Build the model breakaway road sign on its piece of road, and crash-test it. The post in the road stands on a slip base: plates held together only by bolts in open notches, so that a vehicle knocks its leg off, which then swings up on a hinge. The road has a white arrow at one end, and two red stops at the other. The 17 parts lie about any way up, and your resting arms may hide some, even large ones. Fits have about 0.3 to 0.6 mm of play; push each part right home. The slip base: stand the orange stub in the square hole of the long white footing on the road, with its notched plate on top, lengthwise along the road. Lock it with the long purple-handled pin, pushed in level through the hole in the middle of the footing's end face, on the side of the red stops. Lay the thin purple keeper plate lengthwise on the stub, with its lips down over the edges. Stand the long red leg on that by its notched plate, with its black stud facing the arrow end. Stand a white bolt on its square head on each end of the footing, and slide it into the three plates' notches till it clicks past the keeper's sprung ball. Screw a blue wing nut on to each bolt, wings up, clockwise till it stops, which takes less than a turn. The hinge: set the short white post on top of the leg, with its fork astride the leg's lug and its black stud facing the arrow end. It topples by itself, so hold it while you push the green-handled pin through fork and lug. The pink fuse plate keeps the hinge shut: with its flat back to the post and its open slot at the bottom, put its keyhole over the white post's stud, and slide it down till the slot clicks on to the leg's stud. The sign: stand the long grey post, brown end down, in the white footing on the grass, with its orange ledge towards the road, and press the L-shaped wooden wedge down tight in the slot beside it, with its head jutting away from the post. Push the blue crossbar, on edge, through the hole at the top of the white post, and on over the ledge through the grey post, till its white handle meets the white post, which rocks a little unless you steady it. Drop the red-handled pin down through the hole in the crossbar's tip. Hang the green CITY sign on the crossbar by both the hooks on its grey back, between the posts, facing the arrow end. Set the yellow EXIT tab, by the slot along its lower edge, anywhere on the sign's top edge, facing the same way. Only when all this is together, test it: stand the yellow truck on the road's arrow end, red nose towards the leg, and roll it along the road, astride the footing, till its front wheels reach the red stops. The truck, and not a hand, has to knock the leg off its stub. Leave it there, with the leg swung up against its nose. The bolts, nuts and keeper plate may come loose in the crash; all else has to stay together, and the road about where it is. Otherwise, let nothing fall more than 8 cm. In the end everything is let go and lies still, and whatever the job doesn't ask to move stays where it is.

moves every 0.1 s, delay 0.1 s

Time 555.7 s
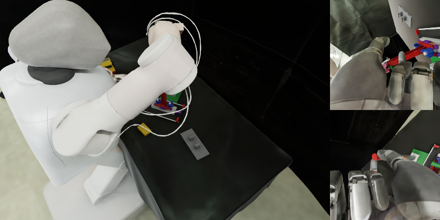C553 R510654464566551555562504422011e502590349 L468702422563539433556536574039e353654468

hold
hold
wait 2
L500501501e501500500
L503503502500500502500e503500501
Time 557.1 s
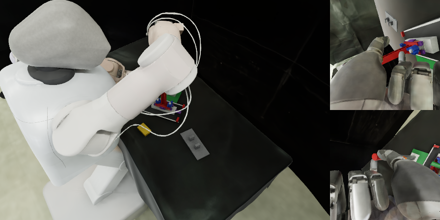C553 R510654464566551555562504422011e502590349 L477710431548552429553547571039e367649475

L522502527505503510500e530482509
L522498531506502510500e530478509
L522493535506502510500e529474507
L522485539507501509500e528470505
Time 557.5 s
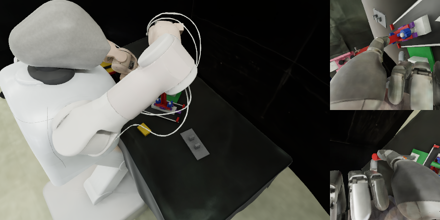C553 R510654464566551555562504422011e502590349 L486711444536564432548550572039e379641479

L520480541508500508500e525467503
L518474544509499508500e522465501
L516469544509498507500e519465499
L515465542509497506500e516465497
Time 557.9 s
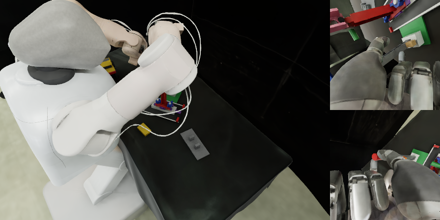C553 R510654464566551555562504422011e502590349 L494703462527576441541547578040e389627480

L512462540508497505500e513466495
L509462535507497504500e509469494
L507465531507496503500e507474494
L505470524505497502500e504479495
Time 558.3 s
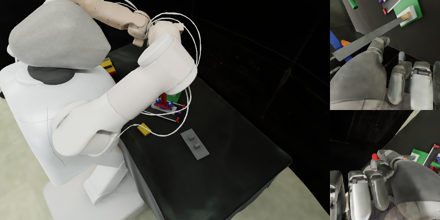C553 R510654464566551555562504422011e502590349 L498687478523584451534540585040e394614478

L503477518504498501500e502484496
L501486510e501491497
L500495503e500496499
hold
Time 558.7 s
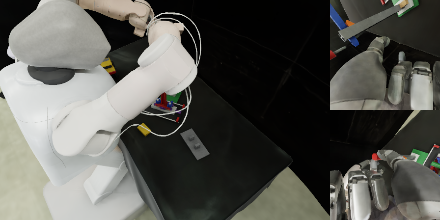C553 R510654464566551555562504422011e502590349 L499679485523587456531536588040e395608476

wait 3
R500502500
R500504500499499501492
R500503500
R500503499e488488506
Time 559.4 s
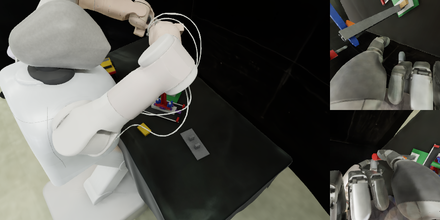C553 R510654464565551556563504422011e502590349 L499679485523587456531536588040e395607476

R500504499e486487507
R498502501
R499503500499499501492
R500504500
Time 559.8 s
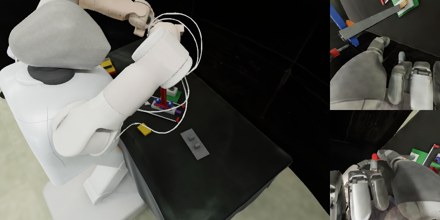C553 R510655464565552556563504423011e498587351 L499679485523587456531536588040e395607476

R500504500e494495504
Re493494504
hold
R500501500
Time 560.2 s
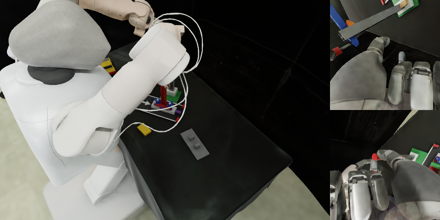C553 R510657464564553556563504423011e497586352 L499679485523587456531536588040e395607476

R500502500
R499503500
R499504500
R500504499
R500504499
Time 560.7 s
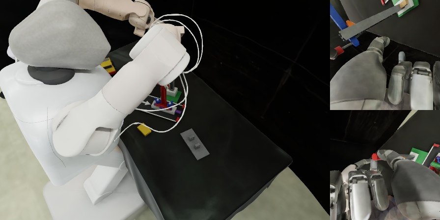C553 R510658464564553556563504423011e497586353 L499679485523587456531536588040e395607476

R500502500e496497503
Re496497503
hold
hold
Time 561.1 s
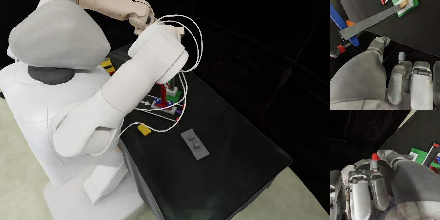C553 R510659464564553556563504423011e496586353 L499679485523587456531536588040e395607476

hold
R500501500499500499492
R500502500
R501502500499499499492
R501502501
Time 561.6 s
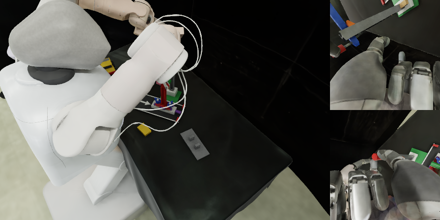C553 R510659464564553556564503423011e496586354 L499679485523587456531536588040e395607476

R500503500
R499504500
R499504500
R500503500
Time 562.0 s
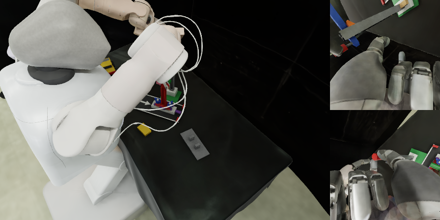C553 R510660464564553556564503423011e496586354 L499679485523587456531536588040e395607476

R500503500
R500504500
R500504500
R500503500
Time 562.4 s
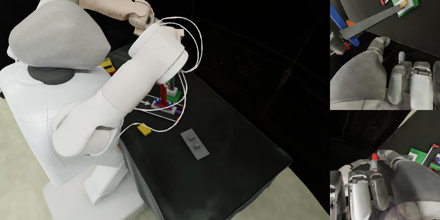C553 R510661464564553556564503423011e496587355 L499679485523587456531536588040e395607476

R500503500
R500503500
R500504500
R500503500
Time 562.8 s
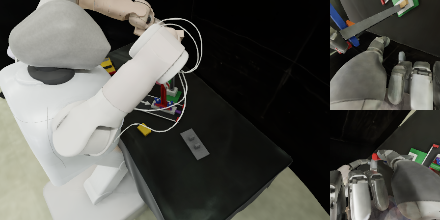C553 R510663464564553556564503423011e497588355 L499679485523587456531536588040e395607476

R500502500
R500503500
R500502500
hold
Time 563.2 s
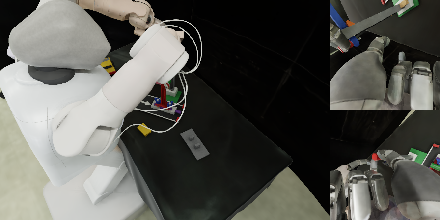C553 R510664464564553556564503423011e497588355 L499679485523587456531536588040e395607476

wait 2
R500500500500500500534
R500500500500500500534
R500500500500500500523
R500502499
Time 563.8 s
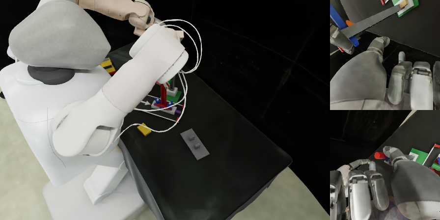C553 R510663465564552556564503424038e497588355 L499679485523587456531536588040e395607476

R500503499
R500503499
R500503498
R500501497
R499500497
R497496496
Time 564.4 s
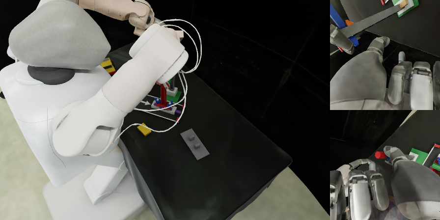C553 R510663465564552556564503424039e496587355 L499679485523587456531536588040e395607476

R495492495
R495490495
R494489494
R496492496
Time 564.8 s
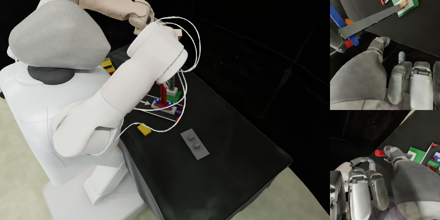C553 R507660462564552556564502424040e496585353 L499679485523587456531536588040e395607476

R499497498
hold
hold
hold
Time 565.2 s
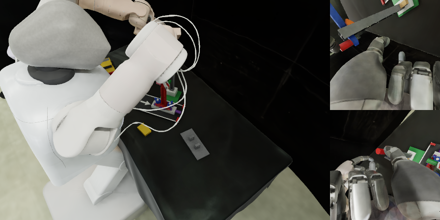C553 R507658462564552556564502424040e495583351 L499679485523587456531536588040e395607476

R501482501e496493495
R501448501e489481484
R499441500e488480482
R499471499e494491491
R500495500
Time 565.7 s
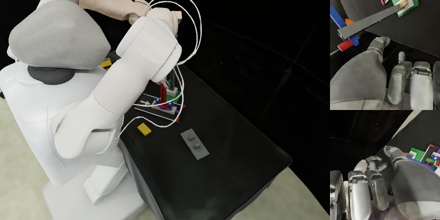C553 R507641462565552556564502423040e492578347 L499679485523587456531536588040e395607476

hold
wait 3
R508508494498501502500e504502497
R531529476495503506500e514509490
R556558451490505510500e526518480
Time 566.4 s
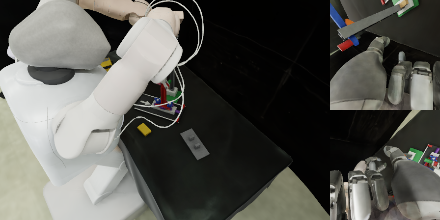C553 R511644459564555554563502423040e494580345 L499679485523587456531536588040e395607476

R566585424486507515500e534528471
R559603401484508520500e535535464
R540613383483509524500e532539460
R515608376484508525500e525539459
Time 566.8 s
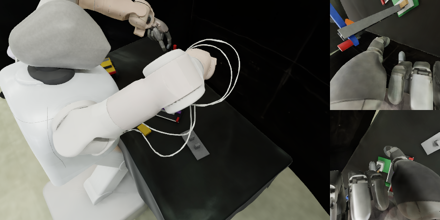C553 R535682423551580533554500416040e507591333 L499679485523587456531536588040e395607476

R493593383486507524500e517536462
R481569406489505520500e511529469
R483539444494503512500e505517481
R493514479498501505500e502507493
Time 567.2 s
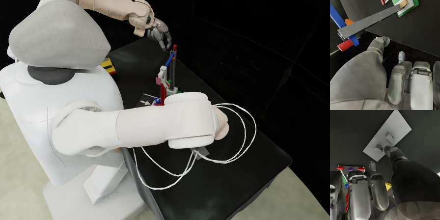C553 R533717379525596512547499412040e514604319 L499679485523587456531536588040e395607476

R499502497
hold
hold
hold
R501505501500500500536
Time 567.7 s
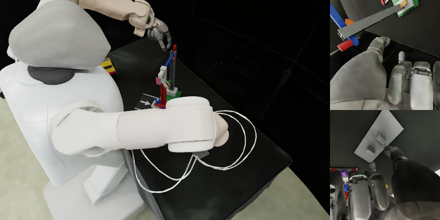C553 R532719376522597511547499412040e514606317 L499679485523587456531536588040e395607476

R502511502501500500536
R503514503501500500518
R503513502
R503512502
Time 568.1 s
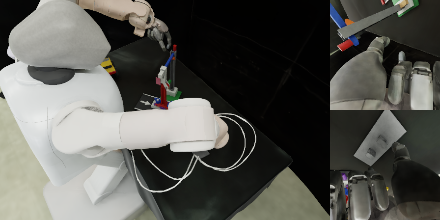C553 R533724376522597512547500412074e515610319 L499679485523587456531536588040e395607476

R503511502
R502510502
R501507501
R501506501
